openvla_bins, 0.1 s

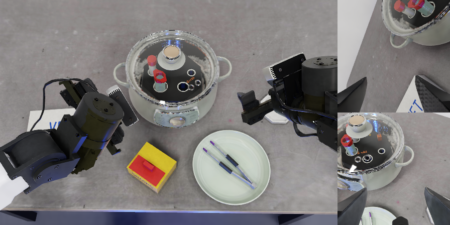R 180 -48 613, -35 -31 89, 89 -40 21, 71. L -140 -24 602, -2 -46 89, 43 80 42, 59. Camera 754, 0 -47 -88

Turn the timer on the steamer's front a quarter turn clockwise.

128 128 128 128 128 128 207 130 129 130 128 128 130 174
